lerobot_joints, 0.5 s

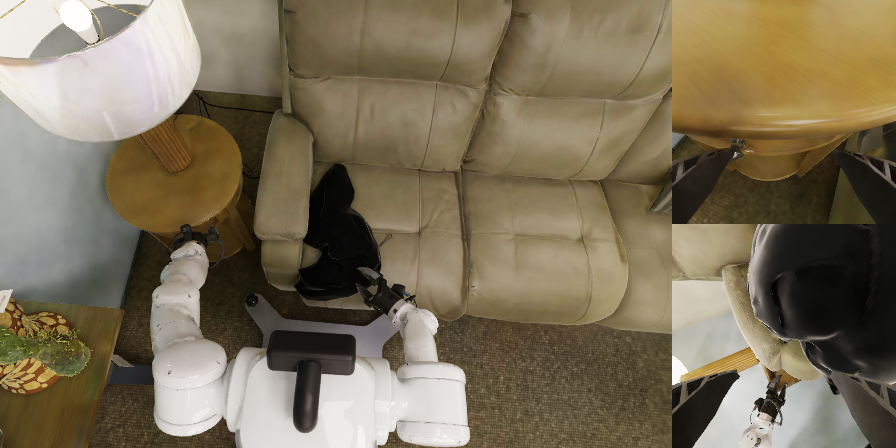R joints -96 -78 89 -51 77 48 31, 346 -101 -9, 63 73 -28, -43 2 -90, 86. L joints 55 -60 0 -18 -113 -7 -2, 488 473 -57, 67 23 -71, 40 -92 8, 86. Camera 18 -29 1310, 37 1 -93, 7 -100 2
{"right_j1.pos": -95.9, "right_j2.pos": -78.4, "right_j3.pos": 88.8, "right_j4.pos": -50.8, "right_j5.pos": 77.2, "right_j6.pos": 48.1, "right_j7.pos": 31.5, "right_grip.pos": 100, "left_j1.pos": 54.7, "left_j2.pos": -60.0, "left_j3.pos": -0.1, "left_j4.pos": -17.5, "left_j5.pos": -113.0, "left_j6.pos": -7.2, "left_j7.pos": -2.5, "left_grip.pos": 99}

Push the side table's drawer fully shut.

{"right_j1.pos": -95.9, "right_j2.pos": -78.4, "right_j3.pos": 88.8, "right_j4.pos": -50.8, "right_j5.pos": 77.2, "right_j6.pos": 48.1, "right_j7.pos": 31.5, "right_grip.pos": 100, "left_j1.pos": 54.6, "left_j2.pos": -60.9, "left_j3.pos": -0.2, "left_j4.pos": -15.6, "left_j5.pos": -113.1, "left_j6.pos": -6.7, "left_j7.pos": -3.5, "left_grip.pos": 99}
